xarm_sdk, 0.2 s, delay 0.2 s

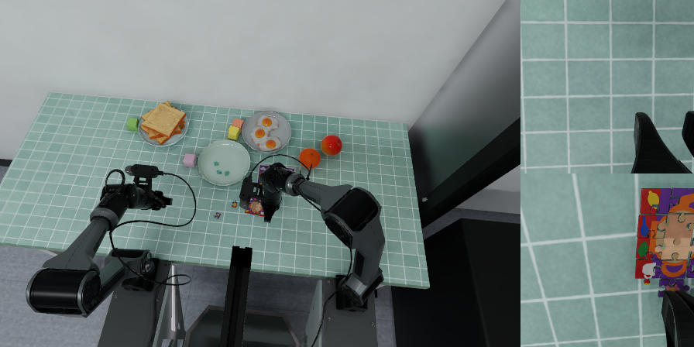R 228 -51 23, 0 0 -100, 100 -10 0, 0. L 194 300 81, 34 0 -94, -1 -100 0, 27. Camera -153 -37 979, 46 3 -89, 9 -100 2
right.set_servo_cartesian([228.2, -51.4, 23.3, 179.9, 0.1, 84.3])
right.set_gripper_position(0)
left.set_servo_cartesian([194.3, 299.6, 81.0, -179.9, -19.6, -0.8])
left.set_gripper_position(234)

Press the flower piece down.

right.set_servo_cartesian([229.3, -51.5, 6.8, 179.7, -0.3, 84.3])
left.set_servo_cartesian([194.4, 299.6, 81.1, -179.9, -19.7, -0.8])
left.set_gripper_position(240)
